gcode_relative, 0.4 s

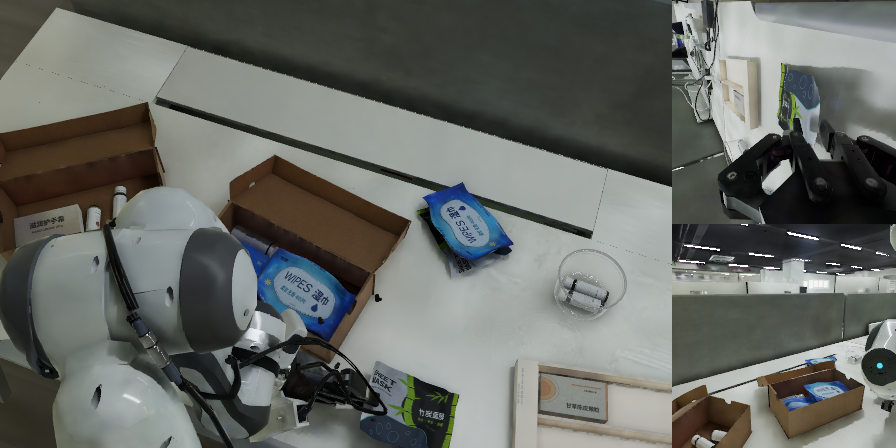R 354 -79 58, 18 -80 -57, -12 56 -82, 22. Camera -11 -160 1253, 47 17 -86, 34 -94 0

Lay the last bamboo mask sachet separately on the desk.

G91 G1 X-3.9 Y16.7 Z-8.7 A4.3 B1.0 C0.1 S26.3
